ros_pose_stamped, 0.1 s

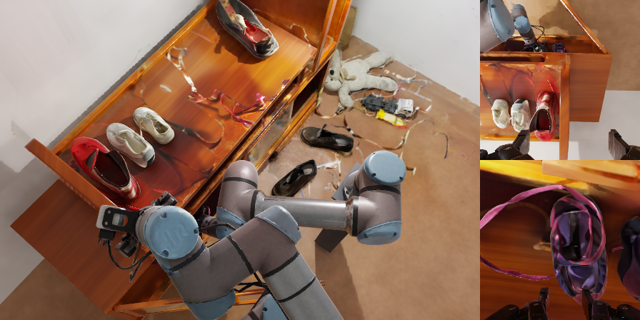R 542 116 147, 74 9 -67, -16 99 -5, 40. L 367 311 1001, 49 -1 -87, 0 100 -1, 88. Camera 45 376 1871, 25 -33 -91, -79 -61 0
right_pose: {position: {x: 0.5421, y: 0.1161, z: 0.1465}, orientation: {x: -0.085, y: 0.909, z: 0.010, w: 0.408}}
right_gripper: {position: 0.0403}
left_pose: {position: {x: 0.3674, y: 0.3113, z: 1.0008}, orientation: {x: 0.000, y: 0.967, z: -0.006, w: 0.254}}
left_gripper: {position: 0.0876}

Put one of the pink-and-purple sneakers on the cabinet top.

right_pose: {position: {x: 0.5530, y: 0.1072, z: 0.1380}, orientation: {x: -0.083, y: 0.906, z: 0.011, w: 0.414}}
right_gripper: {position: 0.0400}
